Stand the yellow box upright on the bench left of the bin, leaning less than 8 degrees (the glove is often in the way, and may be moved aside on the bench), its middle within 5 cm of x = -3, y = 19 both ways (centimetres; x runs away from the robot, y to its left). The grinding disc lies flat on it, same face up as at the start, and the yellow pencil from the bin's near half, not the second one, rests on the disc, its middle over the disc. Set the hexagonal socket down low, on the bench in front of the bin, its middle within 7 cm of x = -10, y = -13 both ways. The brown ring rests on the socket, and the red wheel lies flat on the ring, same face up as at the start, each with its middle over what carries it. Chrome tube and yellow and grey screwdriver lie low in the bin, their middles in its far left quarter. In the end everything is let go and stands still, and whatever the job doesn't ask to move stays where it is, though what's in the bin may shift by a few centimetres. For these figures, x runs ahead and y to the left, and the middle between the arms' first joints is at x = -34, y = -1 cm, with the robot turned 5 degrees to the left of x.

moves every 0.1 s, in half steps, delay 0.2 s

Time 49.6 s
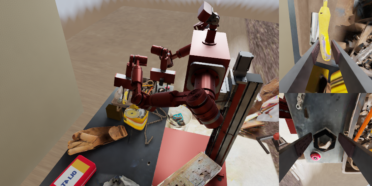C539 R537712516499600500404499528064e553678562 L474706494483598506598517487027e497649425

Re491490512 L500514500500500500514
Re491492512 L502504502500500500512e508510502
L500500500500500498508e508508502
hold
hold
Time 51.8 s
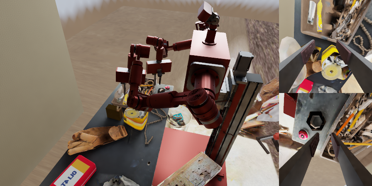C539 R529700526498600498403498476028e544665576 L483682474492600506600508496055e492648417

R477510529512462497500e498502492 L473492381496480496500
R483514521520470497500 L473494381498478496500
R483514519522468497500 L473496381496478494500e473500399
R481516519524468497500 L475494383496478494500e471486387
R485514515520476497500e493506468 L477492393496480496500
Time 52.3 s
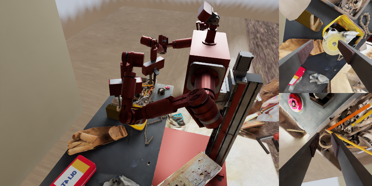C539 R523703536501600509421506439028e542661581 L478679442498600502599502516059e484651396

R489512512514482499500e501516468 L478494403498482496500
R496508504506492498500 L485496433498488498500e490478419
L492498458498492498500e489468431
L495498480
Re504510490 L498500496
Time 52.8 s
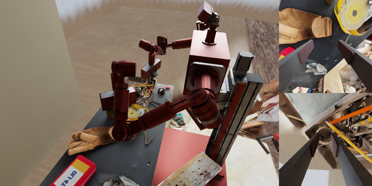C539 R519705539500598522432516428028e541660576 L473678419501600499595499531059e480648373

Re504510490
hold
hold
hold
hold
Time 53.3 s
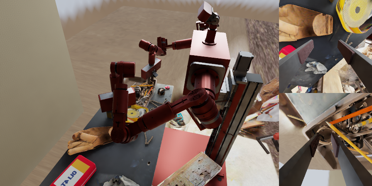C539 R520706539500598522432517428028e541662575 L473677417501600499595499532059e479646370

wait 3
R502502500
hold
R502504500502498500500
R502504502e508516490
R502504502e511520488
R502504500500502500531
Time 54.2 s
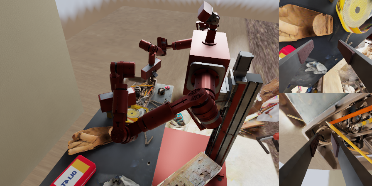C539 R519706539500597523433517428028e542662575 L473677417501600499595499532059e479646370

R500502500500500502531
R500500500500500500516
hold
hold
hold
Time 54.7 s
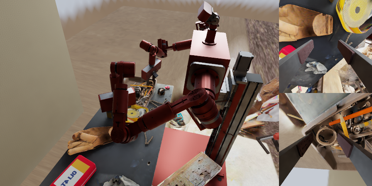C539 R520707539500597523433517428059e543664573 L473677417501600499595499532059e479646370

R500502500
R500504500
R500504500
R500504502
R500506502
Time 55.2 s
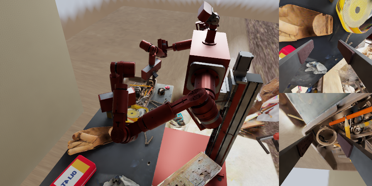C539 R520707539500597523433517428059e543665573 L473677417501600499595499532059e479646370

R500506502e510514494
R502506502e510516492
R502506500
R500504500
R500504502
R500506502
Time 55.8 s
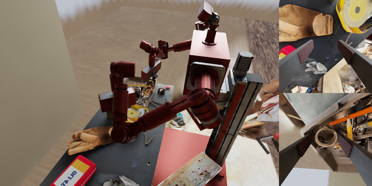C539 R520708540500597523432517428059e544667573 L473677417501600499595499532059e479646370

R500506500
R500504500
R500504502
R500506502e510514494
R500506502e510516492
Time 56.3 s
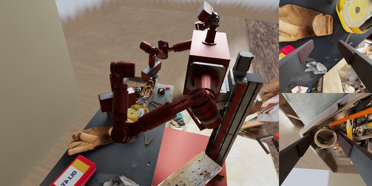C539 R520709540500597523433517428059e545667573 L473677417501600499595499532059e479646370

R502504500500500500480
R502500500500500500480
R500500500500500500487
R500502500500500500487
R500500500500500500487
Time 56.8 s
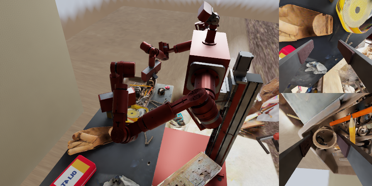C539 R520710540500597523433517428052e546669572 L473677417501600499595499532059e479646370

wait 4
R500492498494500508490
R498482494487500513490
R498468490475500525490
R499456488466500534490
R505460484467508530490
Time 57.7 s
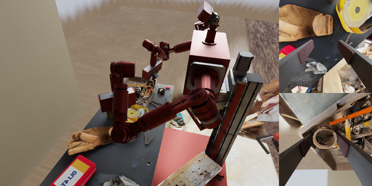C539 R519707539492598516432506427052e548671574 L473677417501600499595499532059e479646370

R511468480467512526490
R528482467468536509490
R540494456466560488490
R547500446467562482490
R549502446467562484490e526528455
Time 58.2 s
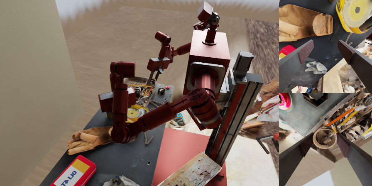C539 R523700532473596491420473447052e557678577 L473677417501600499595499532059e479646370

R540504458475550487490e519518475
R529506469482536489490
R527510473505528478490
R529514475524522467490
R521510477525516471490e452462456
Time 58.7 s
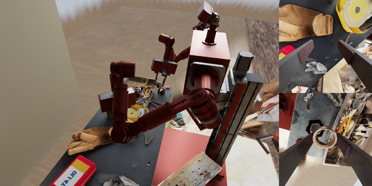C539 R534701521480596482402479496052e561684565 L473677417501600499595499532059e479646370

R517510481523514475490e459464476
R508514490513506487490
R504518496
R502514500500500498514
R500504500500500498511e496496510
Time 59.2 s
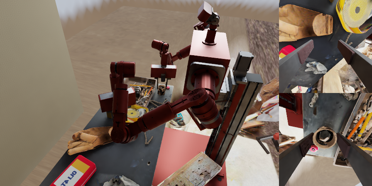C539 R538704517499600500400499506052e553678555 L473677417501600499595499532059e479646370

Re494494510
hold
hold
hold
hold
